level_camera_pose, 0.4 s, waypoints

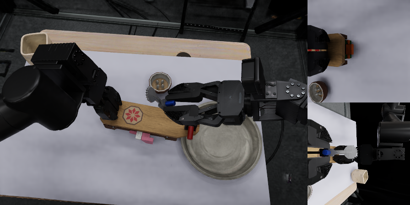R 38 524 231, -91 38 15, 16 0 99, 18. L -109 638 264, 31 95 -5, 21 -1 98, 4. Camera 759, 0 91 41, 100 0 0
R510631308409538515516500599018 L473659316531595495521499598004

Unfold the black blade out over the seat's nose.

R525626305402512517517500598013 L472660316530595495521499598003
